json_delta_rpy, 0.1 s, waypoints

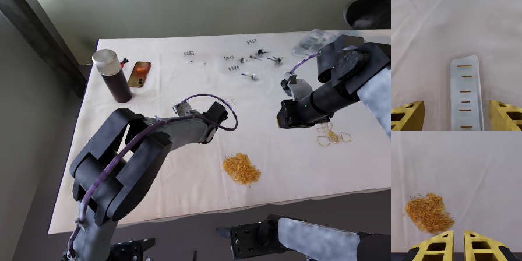R 276 -300 209, 24 0 -97, 0 -100 0, 5. L 400 -15 31, 63 33 -70, 44 -90 -3, 52. Camera 57 3 584, 50 -11 -86, -12 -99 6

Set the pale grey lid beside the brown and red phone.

{"right": {"position": {"x": -0.2, "y": 0.2, "z": -0.4}, "rotation": {"roll": -0.2, "pitch": 0.0, "yaw": -0.2}, "grip": 0.04}, "left": {"position": {"x": 0.1, "y": 0.2, "z": 0.2}, "rotation": {"roll": -0.3, "pitch": 0.1, "yaw": 0.2}}}
